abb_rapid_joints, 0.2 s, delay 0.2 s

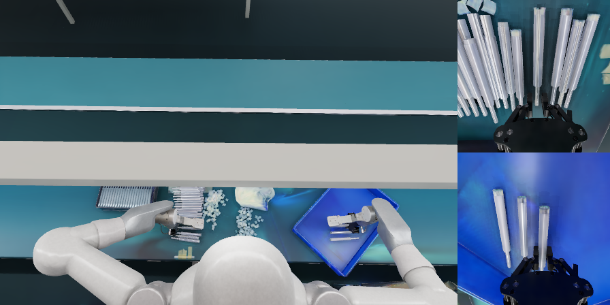R joints -76 91 43 -90 -1 -3 57, 282 -526 29, 1 0 -100, 100 6 1, 12. L joints 81 119 -40 -119 -27 44 -34, 272 270 17, 1 1 -100, -100 5 -1, 14. Camera 67 26 1244, 43 0 -90, 1 -100 0
T_ROB_R: MoveAbsJ [-76.4,91.5,43.2,-90.0,-1.5,-3.1,56.7], vmax, fine, tool0;
T_ROB_R: g_MoveTo 11.5;
T_ROB_L: MoveAbsJ [81.1,118.9,-40.2,-119.4,-27.0,43.7,-33.8], vmax, fine, tool0;
T_ROB_L: g_MoveTo 14.2;

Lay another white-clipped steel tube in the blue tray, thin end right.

T_ROB_R: MoveAbsJ [-77.5,93.0,42.4,-88.8,-0.5,-3.1,55.2], vmax, fine, tool0;
T_ROB_R: g_MoveTo 24.3;
T_ROB_L: MoveAbsJ [80.6,120.9,-38.1,-118.5,-29.8,42.8,-31.1], vmax, fine, tool0;
T_ROB_L: g_MoveTo 0.0;
